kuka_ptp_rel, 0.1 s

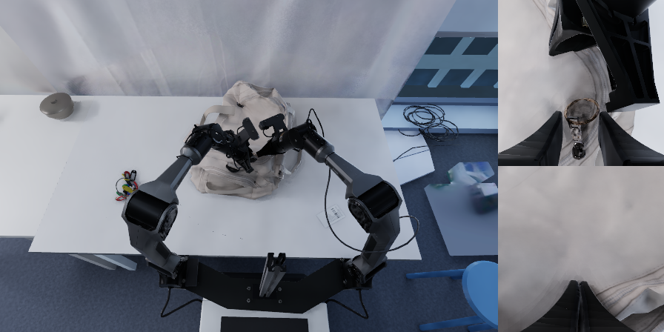R joints 34 106 -88 9 47 -3, 385 -18 163, 37 35 -86, 55 -83 -10, 0. L joints -24 93 -76 -33 54 57, 332 47 191, 22 -53 -82, -91 -41 2, 27. Camera -148 43 945, 51 1 -86, 1 -100 -1

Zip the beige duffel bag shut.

R: PTP_REL {A1 -0.26, A2 0.31, A3 0.52, A4 0.41, A5 -0.95, A6 2.25}
L: GRIP(11.5)
